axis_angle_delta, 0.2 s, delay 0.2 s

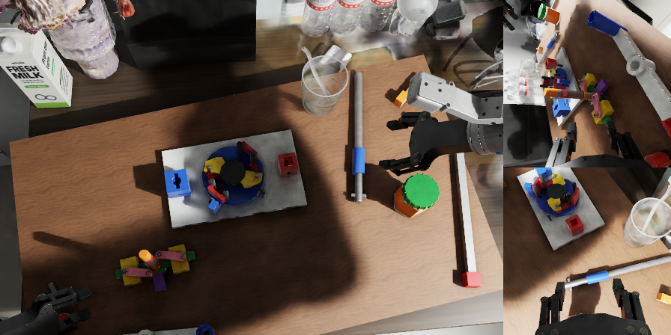R 420 -267 237, 31 59 -74, 88 -47 0, 61. L 293 259 174, 23 -86 -46, -54 29 -79, 39. Camera 169 19 1042, 31 -7 -95, -23 -97 0

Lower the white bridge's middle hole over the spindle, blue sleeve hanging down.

right position: 0.0 0.0 0.1; rotation: -0.44 -0.71 -0.55 0.1; gripper: 6.2
left position: 0.2 -0.3 0.1; rotation: -0.33 -0.76 -0.56 1.8; gripper: 4.0
